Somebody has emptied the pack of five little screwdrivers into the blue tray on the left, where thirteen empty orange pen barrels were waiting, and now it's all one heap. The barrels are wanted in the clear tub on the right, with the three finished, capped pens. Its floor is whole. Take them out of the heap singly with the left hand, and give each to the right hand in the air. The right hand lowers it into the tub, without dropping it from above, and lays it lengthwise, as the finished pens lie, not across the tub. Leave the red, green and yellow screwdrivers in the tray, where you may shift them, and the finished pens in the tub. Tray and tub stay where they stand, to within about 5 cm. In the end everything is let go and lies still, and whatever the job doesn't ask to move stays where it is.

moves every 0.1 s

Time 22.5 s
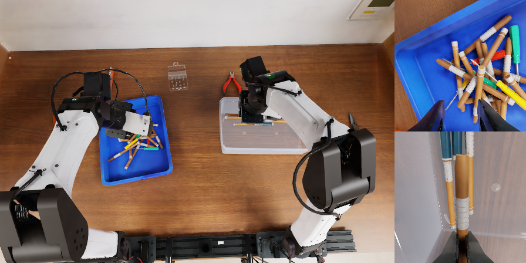C569 R542676330493598518496518402008 L451667323524593529481533408029

R497507502 L507507501500509496500
R497499501 L506504501499505496500
R497499500 L505505500498503496500
R499512496497500498493 L504517500495502496500
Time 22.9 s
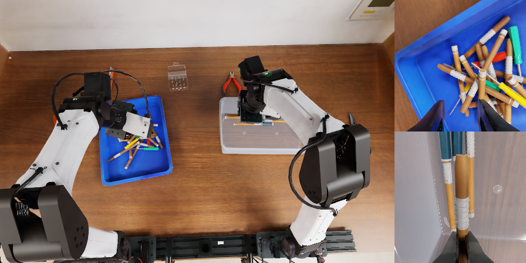C569 R542678331493599516495515401008 L452668323527592528475534410029

R500521494494500498493 L504527500492501496500
R500528493493499497493 L503531500491501496500
R500526493493499497493 L502527499492500497500
R500521493494499497493 L502521499494500497500
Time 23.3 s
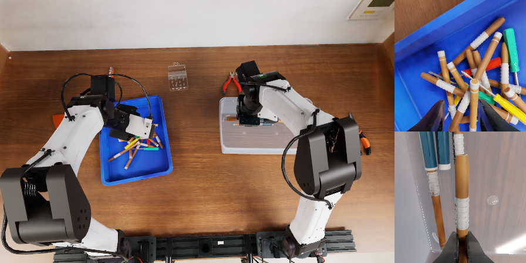C569 R542684329495599509495509401008 L452675323528594521475528407029

R500517494496499498493 L502517499495500497500
R499514495497499498493 L502516498495500498500
R500512494497499498493 L502515497495500498500
R500513493496499498493 L502514497495500498500
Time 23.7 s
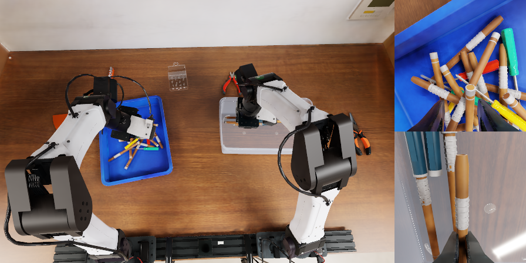C569 R542688328496600505495505400008 L453680323529594517475524406029

R500514493496499498493 L502514497495500498500
R500514494496499498493 L502514497495500498500
R499511495497499498493 L502512497496500498500
R499507496 L502509498497500498500
